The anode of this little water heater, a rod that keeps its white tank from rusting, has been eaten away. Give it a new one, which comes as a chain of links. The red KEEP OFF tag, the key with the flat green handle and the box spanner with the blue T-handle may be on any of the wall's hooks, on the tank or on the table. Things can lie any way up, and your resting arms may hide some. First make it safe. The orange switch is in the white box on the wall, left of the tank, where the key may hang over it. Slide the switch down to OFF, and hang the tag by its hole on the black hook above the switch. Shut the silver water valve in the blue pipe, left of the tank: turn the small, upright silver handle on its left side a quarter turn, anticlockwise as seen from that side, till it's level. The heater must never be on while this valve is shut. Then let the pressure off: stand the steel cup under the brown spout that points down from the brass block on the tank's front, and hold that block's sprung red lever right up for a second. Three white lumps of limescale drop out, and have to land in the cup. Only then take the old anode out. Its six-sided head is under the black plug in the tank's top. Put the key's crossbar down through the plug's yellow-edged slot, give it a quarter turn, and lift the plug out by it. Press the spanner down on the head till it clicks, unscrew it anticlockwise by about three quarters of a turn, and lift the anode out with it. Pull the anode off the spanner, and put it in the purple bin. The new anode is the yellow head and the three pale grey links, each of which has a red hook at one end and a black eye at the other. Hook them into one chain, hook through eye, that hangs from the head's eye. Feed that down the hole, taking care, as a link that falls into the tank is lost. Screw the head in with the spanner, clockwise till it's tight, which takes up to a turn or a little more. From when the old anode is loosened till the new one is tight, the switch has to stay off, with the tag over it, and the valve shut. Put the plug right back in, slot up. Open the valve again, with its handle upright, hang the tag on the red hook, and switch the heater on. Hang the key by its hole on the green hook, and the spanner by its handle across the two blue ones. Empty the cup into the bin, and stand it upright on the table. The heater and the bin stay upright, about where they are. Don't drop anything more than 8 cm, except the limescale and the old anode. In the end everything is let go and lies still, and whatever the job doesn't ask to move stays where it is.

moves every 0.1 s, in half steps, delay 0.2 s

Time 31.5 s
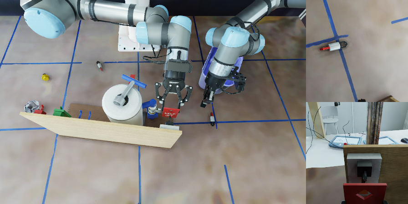C565 R525647306492553416401500510055 L566670323489591459475458413000

R500494494
R500494496
R500492496
R500494496
R500494496
R500494496
R500494498
R500494498
R500496498
R500496498
R500496498
R502496498
R502496500
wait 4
R496500492
R493502482498500502490
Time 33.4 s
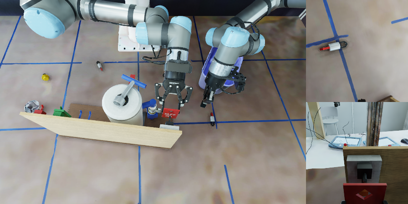C565 R525646305492553416401500510055 L566670323489591459475458413000

R493502482
R493504484
R493502478
R494502470
R494500462
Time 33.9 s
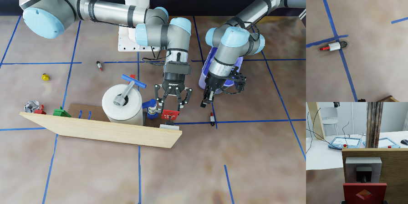C565 R524646303491552415401500510055 L566670323489591459475458413000

R494502456
R496502464
R497502476
R499512486
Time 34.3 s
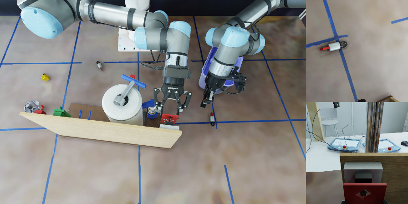C565 R523646298491552415401500510055 L566670323489591459475458413000

R500522494
R500520498
R502516500
R502510502
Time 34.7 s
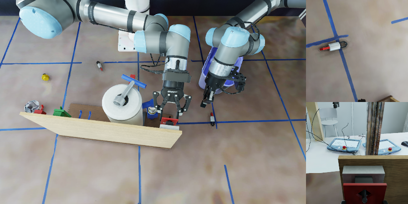C565 R523648296491552415401500510055 L566670323489591459475458413000

R502506502
R502504504
R502504504
R502502504
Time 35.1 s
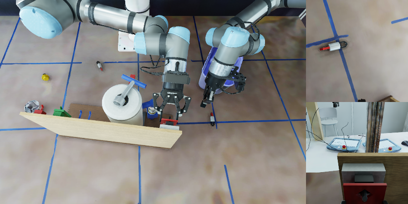C565 R523649296491552415401500510055 L566670323488591459475458413000

R502502504
R502502504
R502502504
R502502504
R502502504
R502502504
R502502504
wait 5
R500500498500500500514
R498500498500500500509
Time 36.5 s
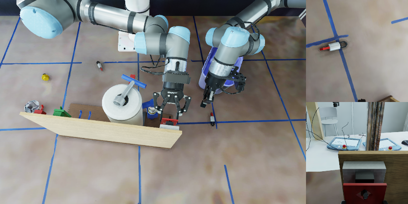C565 R523649297491552415401500510055 L566670323488591459475458413000

R498500498500500500509
R500500498500500500509
R501486520500500500509
R504472542
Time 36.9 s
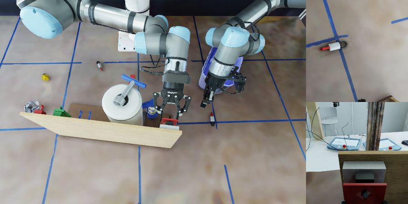C565 R523649297491552415401500510066 L566670323488591459475458413000

R507462593508498500500
R509456633516496499500
R507460677530492500500
R505466709544488498500
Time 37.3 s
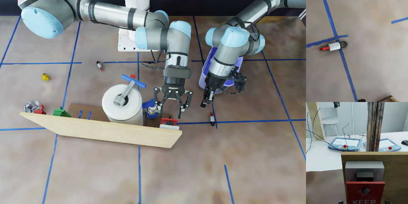C565 R524645304492553416400500510063 L566670323488591459475458413000

R475476711550482499500
R447486704552476501500
R389500670548470503505
R343510638544464504505
